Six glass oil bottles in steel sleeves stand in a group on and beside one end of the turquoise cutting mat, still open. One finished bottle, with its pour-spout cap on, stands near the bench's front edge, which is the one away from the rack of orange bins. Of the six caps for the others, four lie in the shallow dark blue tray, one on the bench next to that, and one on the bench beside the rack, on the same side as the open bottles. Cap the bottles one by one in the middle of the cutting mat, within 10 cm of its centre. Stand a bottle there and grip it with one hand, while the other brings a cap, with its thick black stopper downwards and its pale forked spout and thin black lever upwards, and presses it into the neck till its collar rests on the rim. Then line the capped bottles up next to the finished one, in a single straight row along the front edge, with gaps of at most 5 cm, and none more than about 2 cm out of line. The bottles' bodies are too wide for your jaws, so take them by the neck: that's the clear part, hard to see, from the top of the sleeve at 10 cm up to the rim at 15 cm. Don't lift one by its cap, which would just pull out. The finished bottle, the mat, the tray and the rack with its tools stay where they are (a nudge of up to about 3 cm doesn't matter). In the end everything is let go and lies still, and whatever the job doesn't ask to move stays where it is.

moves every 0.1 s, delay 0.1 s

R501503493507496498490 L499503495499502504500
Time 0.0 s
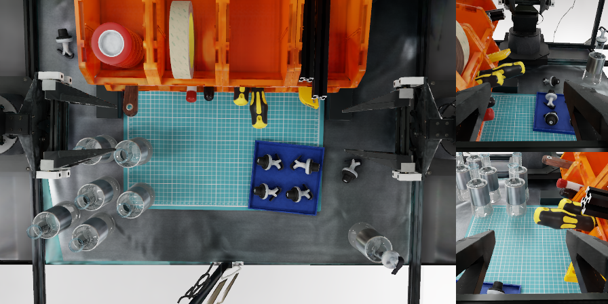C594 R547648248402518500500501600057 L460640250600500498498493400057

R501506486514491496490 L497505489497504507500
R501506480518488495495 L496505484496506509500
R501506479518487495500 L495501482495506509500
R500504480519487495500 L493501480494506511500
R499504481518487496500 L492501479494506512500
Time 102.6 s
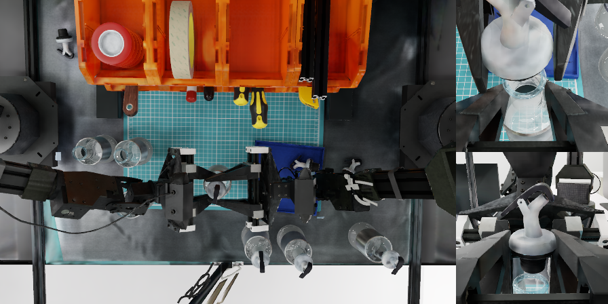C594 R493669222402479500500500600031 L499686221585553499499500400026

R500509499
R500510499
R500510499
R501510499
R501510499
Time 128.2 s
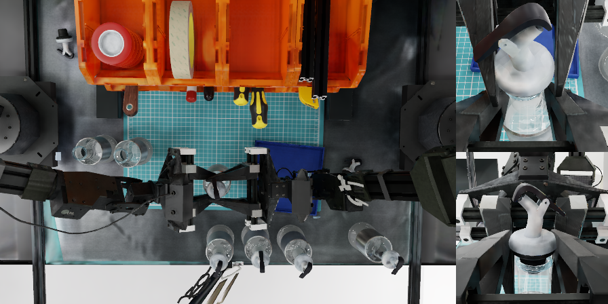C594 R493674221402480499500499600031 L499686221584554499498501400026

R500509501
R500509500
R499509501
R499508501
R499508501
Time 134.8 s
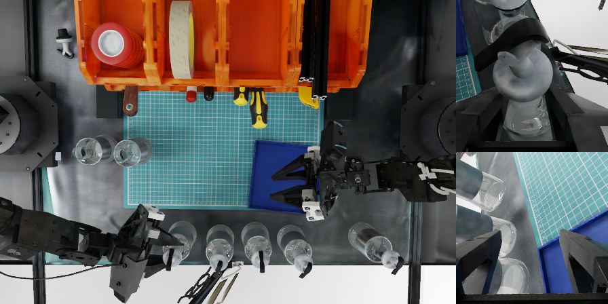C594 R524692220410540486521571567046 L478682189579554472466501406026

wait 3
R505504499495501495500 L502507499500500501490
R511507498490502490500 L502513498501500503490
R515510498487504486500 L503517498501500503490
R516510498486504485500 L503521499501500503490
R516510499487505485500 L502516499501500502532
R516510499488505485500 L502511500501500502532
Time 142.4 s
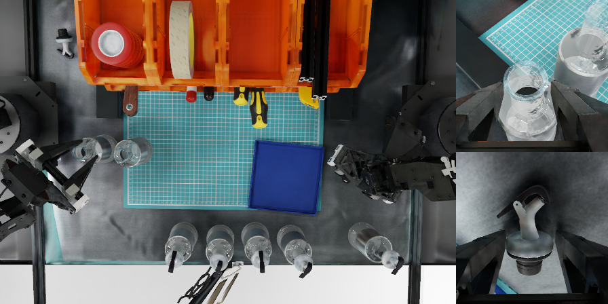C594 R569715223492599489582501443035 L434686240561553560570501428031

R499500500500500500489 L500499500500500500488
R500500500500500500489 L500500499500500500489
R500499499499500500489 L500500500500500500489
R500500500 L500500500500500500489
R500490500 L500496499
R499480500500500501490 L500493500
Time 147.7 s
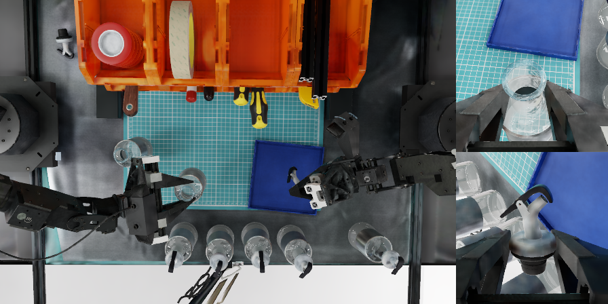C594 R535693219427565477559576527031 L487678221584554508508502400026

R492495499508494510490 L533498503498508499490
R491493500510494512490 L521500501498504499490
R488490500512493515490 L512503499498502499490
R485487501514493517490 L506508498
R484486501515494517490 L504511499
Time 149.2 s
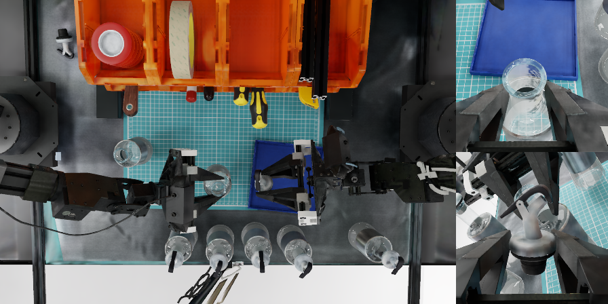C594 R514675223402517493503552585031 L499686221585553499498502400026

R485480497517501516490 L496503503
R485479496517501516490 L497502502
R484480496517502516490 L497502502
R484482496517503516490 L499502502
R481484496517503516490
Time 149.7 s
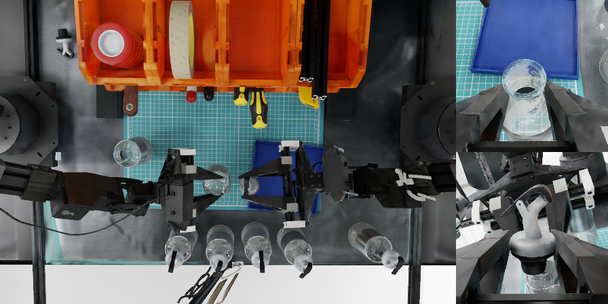C594 R507668224400497498497525597031 L499686221585553500499501400026

R479486496517503515490
R485490497511502510490 L500502502
R487496499505502507490 L500501502
R488501499502501504490 L499502501
R488502499502500503490
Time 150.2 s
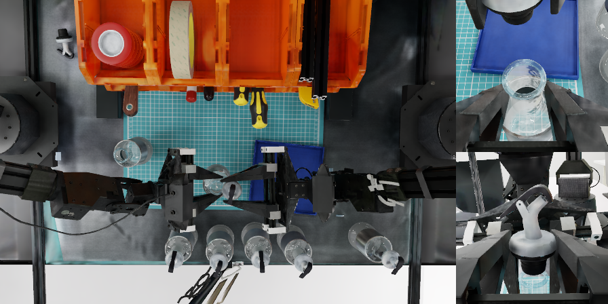C594 R499666222401483500499506600031 L499686221585553500499501400026

R490501500
R492499500501500503490
R493500500
R493499500
R493499500501500502490
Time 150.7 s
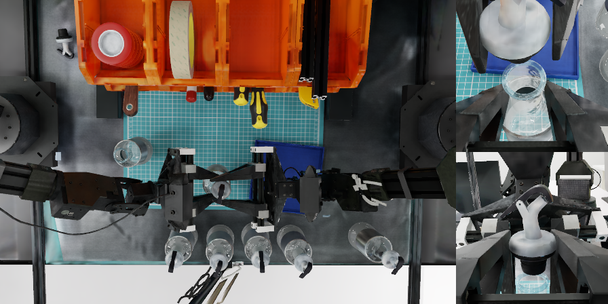C594 R495668222402481500499504600031 L499686221585553500499501400026

R494498500
R497496500
R500496499
R500495499
R500495500
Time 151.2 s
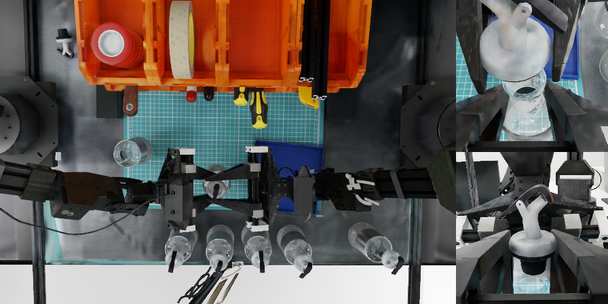C594 R493669222402481500499503600031 L499686221585553500499501400026

R501496500
R501496500
R501496500
R501497500
R500497500
R501497500
R500498500
hold
R500497500
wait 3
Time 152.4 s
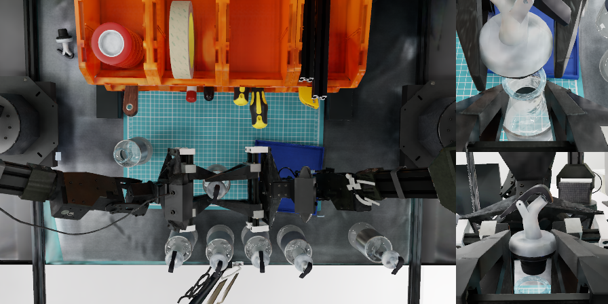C594 R493668222402480499499503600031 L499686221585553500499501400026

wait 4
R500503499
R500506498502500500490
R500507498
R500507497
R499508498
R499508498
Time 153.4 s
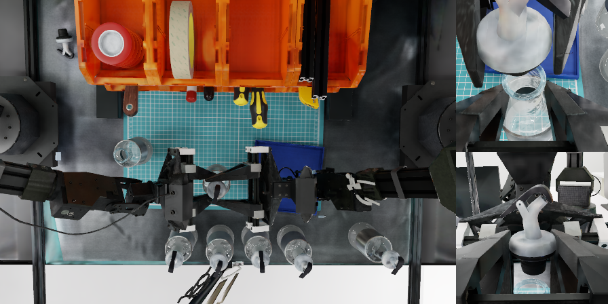C594 R493667222402479500499502600031 L499686221585553500499501400026

R499508498
R499508498
R499506499
R500503498
hold
hold
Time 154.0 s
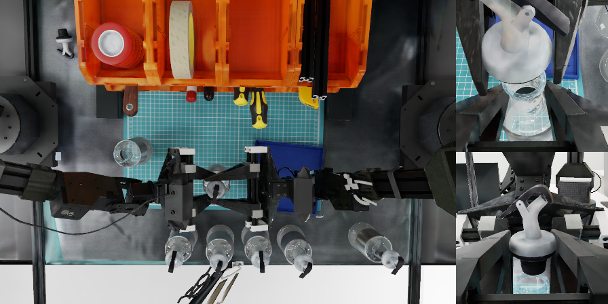C594 R493669222402480499499501600031 L499686221585553500499501400026

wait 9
R500501499499500500490
R499502499498501501490
hold
hold
hold
hold
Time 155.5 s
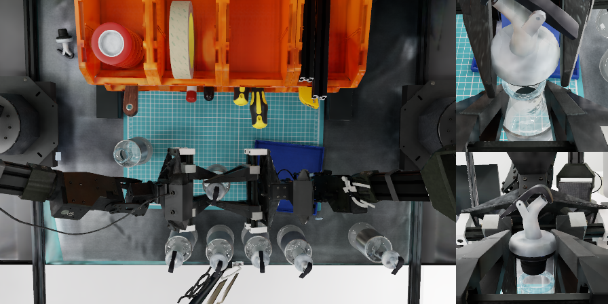C594 R492670221402479500500502600031 L499686221585553500499501400026

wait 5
R500500501501500500490
R501502502
R501504502
R501509502
R500512502
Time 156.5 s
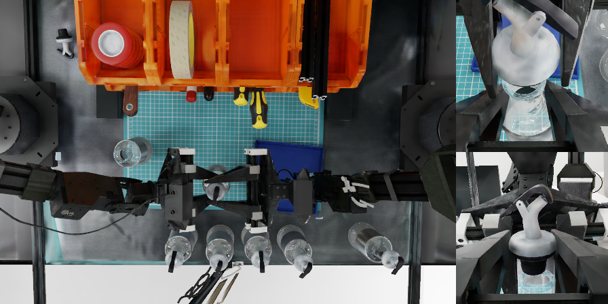C594 R493670221402478500499502600031 L499686222585553500499501400026

R500513502
R500510502
R500509502
R500508502
R500508502
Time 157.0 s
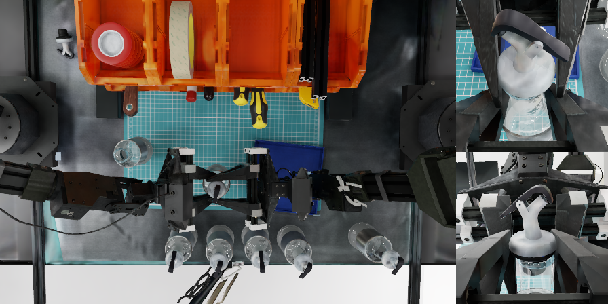C594 R493675221402479500500502600031 L499686222585553500499501400026

R499508502
R499507502
R500508502
R500507501
R500507501501499497490
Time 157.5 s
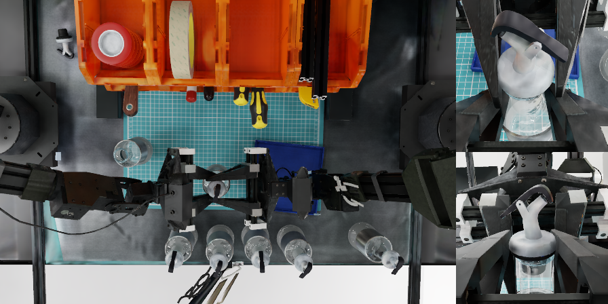C594 R493675221403477500500502600031 L499686222585553500499501400026

R500507501501500497490
R500507501
R500506502
R500506502
R500506501
R500506502
R500506502
R500506502
R500507502
R500507502
R500506502
R500503502500500499516
R500500502500500500516
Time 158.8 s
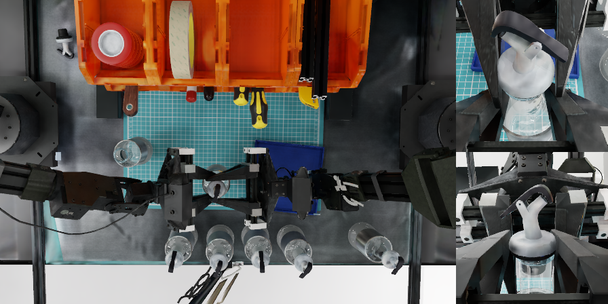C594 R493675221403477500499502600033 L499686222585553500499501400026

R500501502500500500512
R500502505
R515501507
R530502508
R531500506
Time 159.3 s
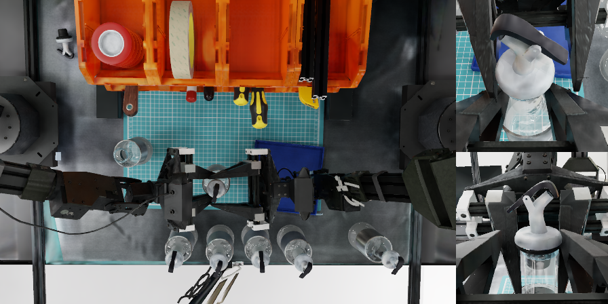C594 R495676221403477499499502600046 L499686222585553500499500400026

R519494500 L505491500
R509493499 L509481498
R505494500 L508474499
R504493501 L506468498
R504494501 L494463493498502495490
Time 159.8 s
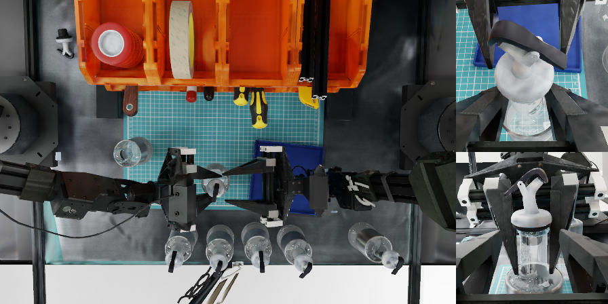C594 R501677222402478500499502600046 L498685222582558501499503400026

R504494500 L481463486498504494490
R502495499 L475470483498506495490
R504497498499499499500 L472477476499508496490
R507500497499497497500 L470482471499509496490
R508501497498496497500 L468485469500509496490
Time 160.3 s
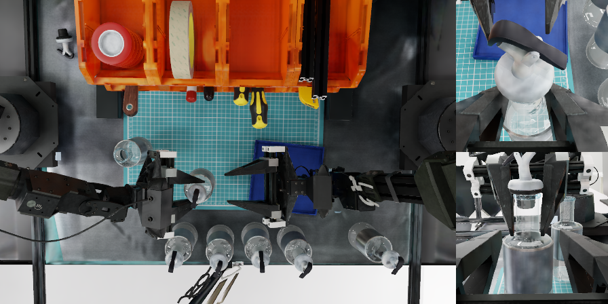C594 R502675222403478499499503600046 L489678219582557496495501400026

R506502498499497497500 L479485476500507496490
R497503496498495495500 L477486481500508496490
R490504493497492492500 L471487484500509497490
R485503494496491491500 L464487482500510496490
R487500499497495494500 L475488483499508497490
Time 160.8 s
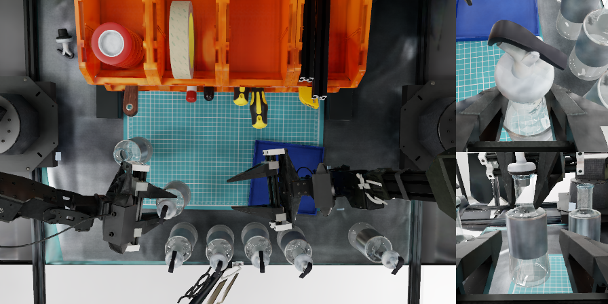C594 R502677219401485491490508599046 L475677213582556488485501401026

R485499499498495494506 L478490479499510497490
R482499497498493493506 L476491474500512497490
R479499496497491492500 L470492467500515497490
R483498501498495495500 L479491473499512497490
R482496501498494493500 L483493471500511497490
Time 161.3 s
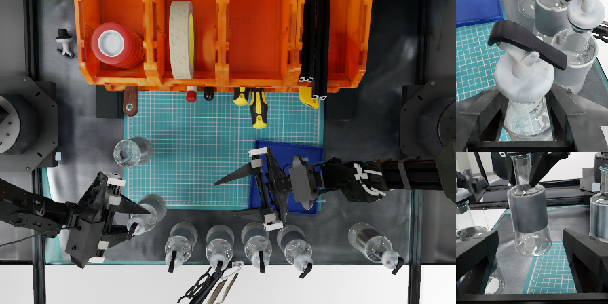C594 R497678217402497480480514597051 L462677205579556475470500405026

R479495500498493491500 L486494468500511498490
R477495501499493491500 L484494462500513497490
R483495503500496495500 L490494472499510498490
R482494504501496493500 L498497479499506497490
R479492504501495491500 L503500483499504498490
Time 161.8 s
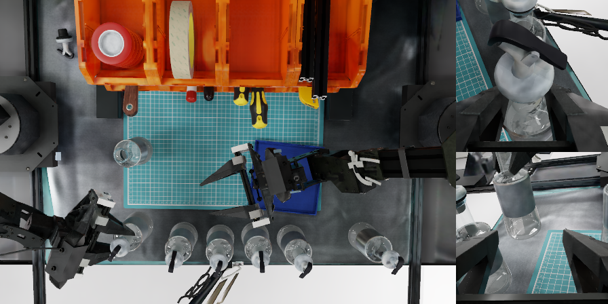C594 R491678216405509471473520594051 L456677196575555465458500409026

R478491506501495491500 L504500483500504497490
R483492508501498495500 L503496485500504497490
R485492508503500496500 L502496486500503497490
R486491507503500496500 L504495487499502497490
R486490507502500496500 L504496488499502497490
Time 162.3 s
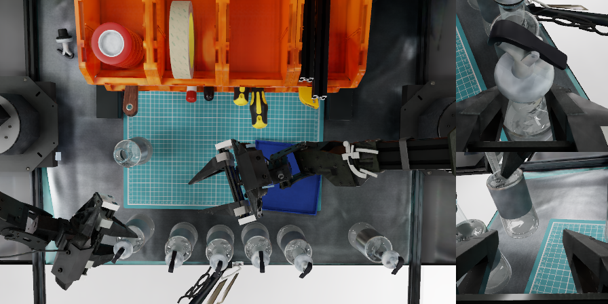C594 R486678217409522466471523593051 L456681194575556464457500410026

R486490509502501496500 L504495488499502497490
R486490509502501496500 L504495488499503496490
R486490508502500497500 L504495489499502496490
R487489508502500498500 L504495489500502497490
R489489508 L503494490500502497490
